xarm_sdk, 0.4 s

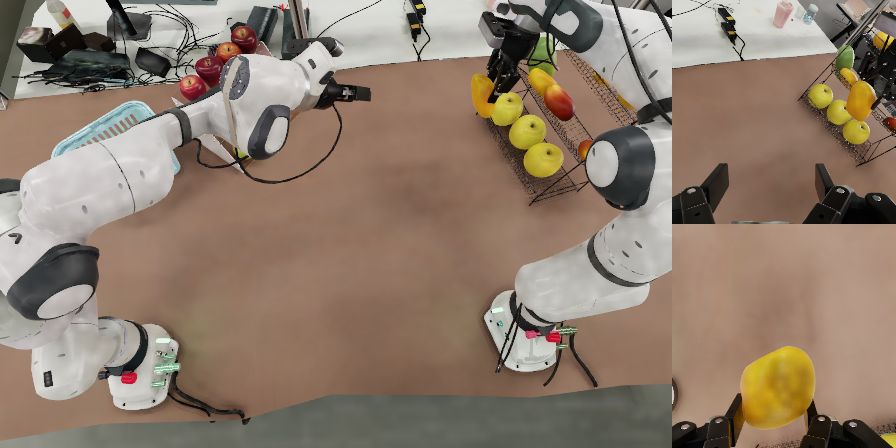R 526 -475 355, -23 21 -95, 97 -7 -25, 51. L 466 -106 451, 43 -62 -66, -48 -77 41, 78. Camera -160 -21 1158, 40 -2 -92, -9 -100 -2
right.set_servo_cartesian([526.1, -474.5, 354.7, -165.4, -11.1, 83.2])
right.set_gripper_position(489)
left.set_servo_cartesian([466.2, -105.6, 451.5, 148.0, -39.1, -10.7])
left.set_gripper_position(745)

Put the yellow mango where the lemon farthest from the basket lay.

right.set_servo_cartesian([531.7, -392.1, 366.1, -161.3, -33.4, 88.1])
right.set_gripper_position(114)
left.set_servo_cartesian([477.8, -111.1, 442.0, 152.9, -39.1, -20.9])
left.set_gripper_position(743)
